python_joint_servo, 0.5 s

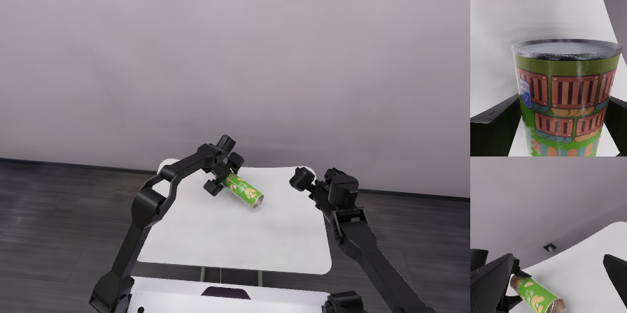R joints 10 62 36 3 -3 39, 355 -237 271, 90 20 -38, -7 -80 -59, 86. L joints -29 142 114 -44 9 -80, 463 18 57, 18 -29 -94, 74 -59 32, 65. Camera -69 -21 890, 62 2 -78, 5 -100 1
right.servo_j([0.173, 1.074, 0.624, 0.054, -0.048, 0.677])
right.gripper.move(0.086)
left.servo_j([-0.504, 2.475, 1.982, -0.767, 0.165, -1.404])
left.gripper.move(0.065)

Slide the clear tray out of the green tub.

right.servo_j([0.189, 1.073, 0.582, 0.129, -0.037, 0.736])
left.servo_j([-0.457, 2.366, 1.809, -0.713, 0.209, -1.364])
left.gripper.move(0.059)
